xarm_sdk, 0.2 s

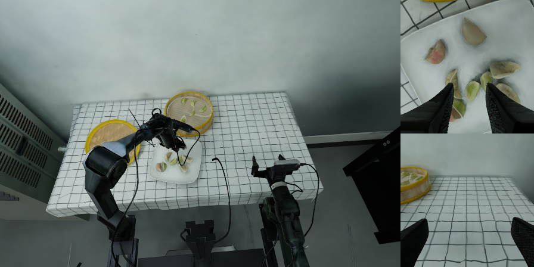R 179 -295 158, 96 -2 -27, -2 -100 1, 99. L 301 91 92, 9 -5 -99, -52 -85 0, 36. Camera -176 -9 916, 55 -3 -83, -8 -100 -2
right.set_servo_cartesian([179.2, -294.5, 157.9, 176.9, -74.3, 1.8])
right.set_gripper_position(850)
left.set_servo_cartesian([300.7, 90.7, 91.6, -179.9, -5.8, -31.4])
left.set_gripper_position(311)

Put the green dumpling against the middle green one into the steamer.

right.set_servo_cartesian([179.2, -294.5, 158.0, 176.8, -74.3, 1.9])
left.set_servo_cartesian([285.8, 93.1, 78.7, -180.3, -4.4, -31.3])
